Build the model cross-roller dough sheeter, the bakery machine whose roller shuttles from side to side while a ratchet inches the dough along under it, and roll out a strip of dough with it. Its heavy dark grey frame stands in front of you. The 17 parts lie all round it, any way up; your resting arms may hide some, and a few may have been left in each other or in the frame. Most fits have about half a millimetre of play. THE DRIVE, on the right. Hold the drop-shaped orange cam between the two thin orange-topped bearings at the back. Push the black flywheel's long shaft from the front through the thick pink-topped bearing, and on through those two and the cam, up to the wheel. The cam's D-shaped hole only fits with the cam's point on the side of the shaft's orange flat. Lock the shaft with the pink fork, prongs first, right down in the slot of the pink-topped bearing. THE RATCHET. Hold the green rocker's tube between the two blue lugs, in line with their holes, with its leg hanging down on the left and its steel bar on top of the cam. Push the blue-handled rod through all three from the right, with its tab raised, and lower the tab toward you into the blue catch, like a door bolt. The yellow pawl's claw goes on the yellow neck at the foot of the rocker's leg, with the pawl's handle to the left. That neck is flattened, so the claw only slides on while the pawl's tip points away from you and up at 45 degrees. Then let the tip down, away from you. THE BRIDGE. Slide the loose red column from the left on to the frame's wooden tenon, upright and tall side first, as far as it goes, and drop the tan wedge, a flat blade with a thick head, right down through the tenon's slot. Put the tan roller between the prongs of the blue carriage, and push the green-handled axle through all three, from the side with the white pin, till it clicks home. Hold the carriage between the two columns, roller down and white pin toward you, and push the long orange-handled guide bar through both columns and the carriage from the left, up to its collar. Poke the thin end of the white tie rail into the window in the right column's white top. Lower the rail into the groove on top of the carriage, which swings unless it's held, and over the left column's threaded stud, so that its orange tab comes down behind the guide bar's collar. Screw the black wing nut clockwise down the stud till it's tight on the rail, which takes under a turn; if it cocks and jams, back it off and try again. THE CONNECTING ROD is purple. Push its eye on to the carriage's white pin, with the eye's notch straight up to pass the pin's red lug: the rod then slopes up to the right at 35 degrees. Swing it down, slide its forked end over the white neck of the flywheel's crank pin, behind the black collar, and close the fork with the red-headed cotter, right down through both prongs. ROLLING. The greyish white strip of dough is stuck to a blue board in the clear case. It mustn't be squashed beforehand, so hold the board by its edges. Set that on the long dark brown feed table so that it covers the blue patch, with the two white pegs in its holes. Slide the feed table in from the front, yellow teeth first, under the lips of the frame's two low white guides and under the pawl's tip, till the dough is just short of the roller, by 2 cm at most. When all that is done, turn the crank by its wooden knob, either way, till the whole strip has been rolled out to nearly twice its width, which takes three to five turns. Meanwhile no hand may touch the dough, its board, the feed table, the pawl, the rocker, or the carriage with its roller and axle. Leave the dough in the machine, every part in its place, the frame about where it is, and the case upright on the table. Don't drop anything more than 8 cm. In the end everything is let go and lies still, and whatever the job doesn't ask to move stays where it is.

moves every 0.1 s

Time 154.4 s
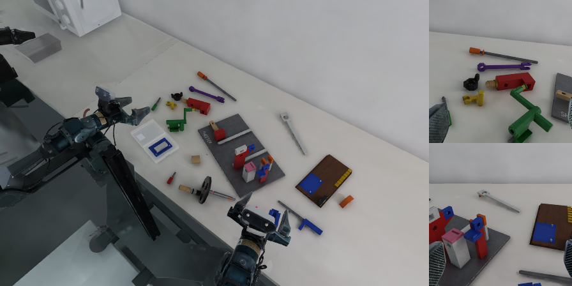C554 R541682328543523587589506454100 L439684422565526571576482437100

R499493497495501503500 L500493497497502504500
R498486494490502507500 L500487493494504508500
R496476488485503510500 L500479489490506512500
R495472485482503512500 L501476485489509515500
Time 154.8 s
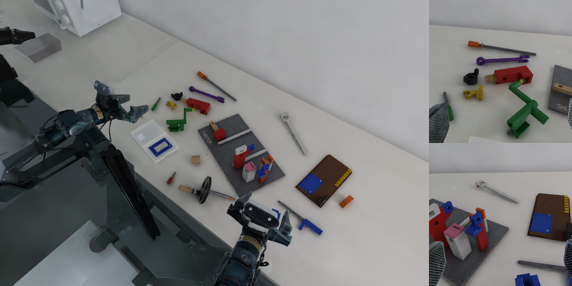C554 R540677326543536583587508452100 L438679420565536567575485436100

R494471481480504513500 L502475481488511516500
R495472479480506514500 L502476479488512517500
R496475478481506512500 L502477478488513517500
R496478478483506511500 L502478476488514516500
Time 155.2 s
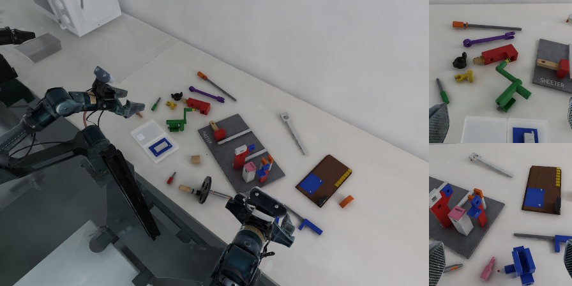C554 R538667320539558572584510446100 L438670414564555553569489428100

R498486485488505507500 L501484481491511512500
R500494492493503503500 L501490486494508509500
R501498497497501501500 L501493490496506506500
L501493491497505505500
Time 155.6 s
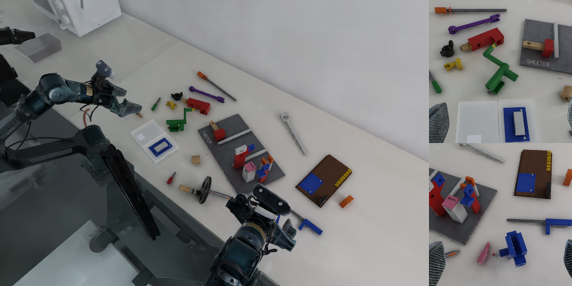C554 R538665316539565565581509443100 L439666409563565543563490423100

R500498501 L501493493497505505500
R501498500 L501494494497504504500
R501498500 L501496497498502502500
L501498499
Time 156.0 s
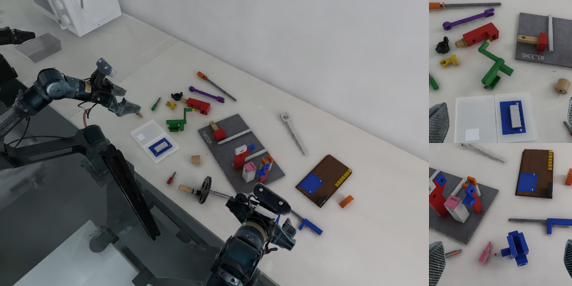C554 R538665317539565566581510443100 L439665407562567540561490421100

hold
hold
hold
hold
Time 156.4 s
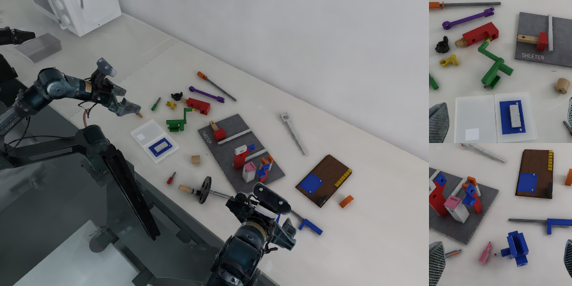C554 R538665317539565565581510443100 L439665407562568539561490421100

hold
hold
hold
hold
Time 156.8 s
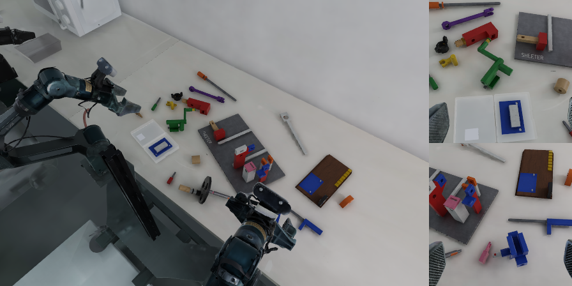C554 R538665317539565565581509443100 L439665407562568539561490421100

R511507507497503500460
R522515514494505501460
R521513514495505501460
R523517515496505501475
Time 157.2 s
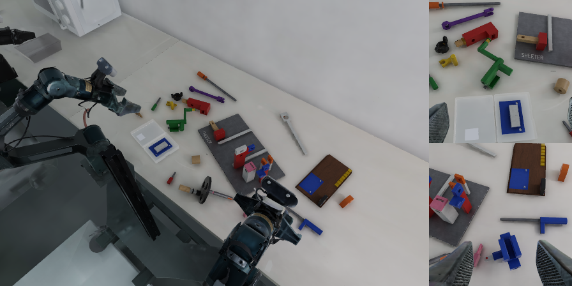C554 R543668320540570559579507439049 L439665407562568539561490421100

R527520515495506501488
R533525517494507502500
R524518512496505501500
R525518510498505501500
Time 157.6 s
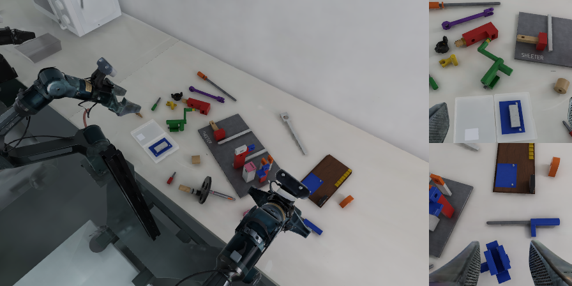C554 R552675324543574551574503433042 L439665407562568539561490421100

R528521510498506501500
R533526512498508502500
R523519510499506502500
R525518509501506501500
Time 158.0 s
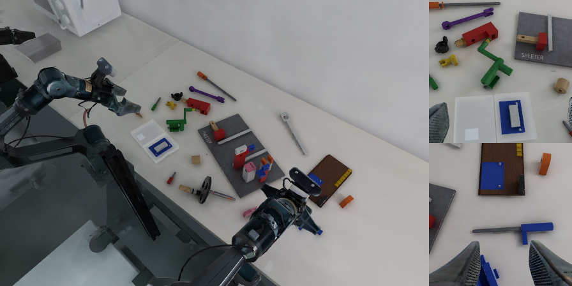C554 R561682327544577546570502429042 L439665407562568539561490421100

R529520508501507501500
R535524509501509500500
R525517508502506500500
R526516508503506499500
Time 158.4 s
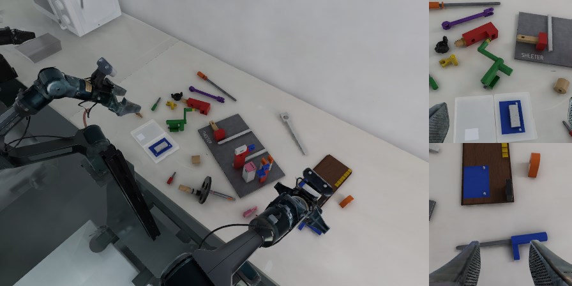C554 R571689330546578541565502424042 L439665407562568539561490421100

R530518507503507499500
R535520509504508498500
R526515507503506499500
R527514508504506498500
